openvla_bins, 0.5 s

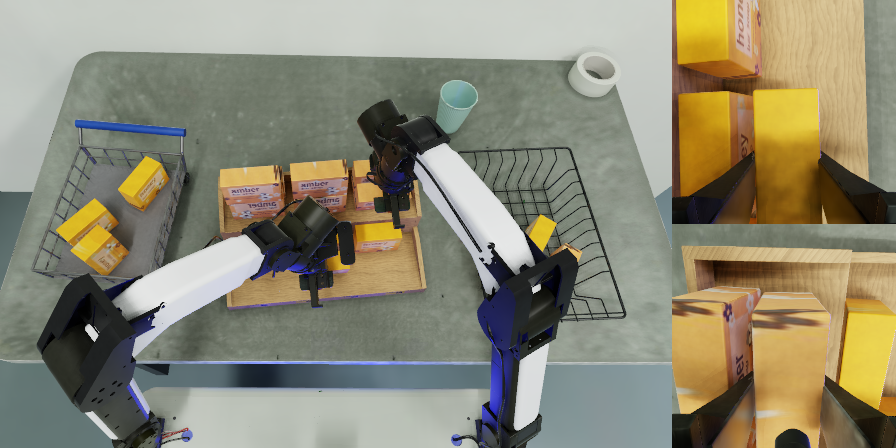R 87 -59 848, -5 22 97, 10 97 -21, 34. L -21 70 857, 30 17 94, 10 97 -21, 34. Camera 883, 3 -43 -90

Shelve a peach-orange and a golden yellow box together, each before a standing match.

128 128 129 128 128 128 134 129 127 129 129 130 127 134
